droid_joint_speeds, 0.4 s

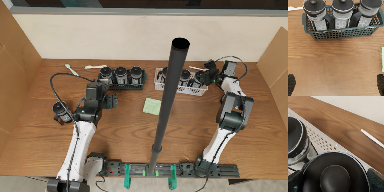R joints -17 116 86 -19 -39 -34, 522 -305 150, 68 44 -59, 53 -85 -1, 71. L joints -6 55 54 -40 0 0, 296 226 249, 75 -5 -65, -7 -100 0, 91. Camera -153 43 979, 53 0 -85, 2 -100 1

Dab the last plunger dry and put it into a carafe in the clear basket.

[0.00, 0.02, -0.01, 0.01, -0.01, 0.00, 0.67, 0.00, 0.00, 0.00, 0.00, 0.00, 0.00, 0.00]
